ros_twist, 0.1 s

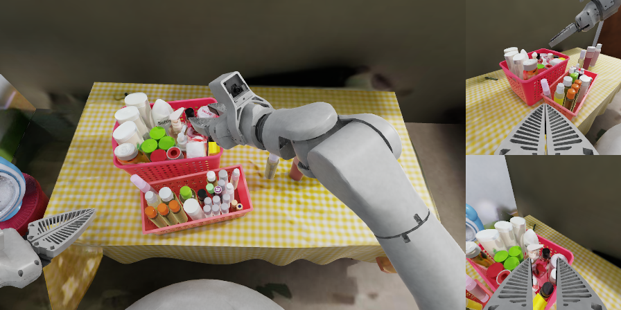R 666 -64 203, 62 49 -61, 62 -79 0, 47. L 460 183 162, 62 -58 -53, -68 -73 0, 0. Base. Camera 273 -110 716, 48 -2 -88, -8 -100 -1

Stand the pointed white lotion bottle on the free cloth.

right_twist: {linear: {x: 0.135, y: 0.219, z: 0.003}, angular: {x: -0.06, y: 0.08, z: 0.48}}
right_gripper: {position: 0.049}
left_twist: {linear: {x: 0.000, y: 0.000, z: 0.000}, angular: {x: 0.00, y: 0.00, z: 0.00}}
left_gripper: {position: 0.000}
cmd_vel: {linear: {x: 0.000, y: 0.000}, angular: {z: 0.00}}
